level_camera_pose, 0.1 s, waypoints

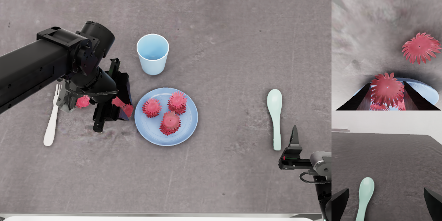R 321 617 240, 7 22 97, 100 -5 -6, 88. L -73 686 315, 43 90 -8, 17 1 99, 37. Camera 730, 2 91 42, 100 -2 0
R580654310507522597600495494088 L482671329543590492517501599037

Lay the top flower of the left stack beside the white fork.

L481671329543590492517501599031
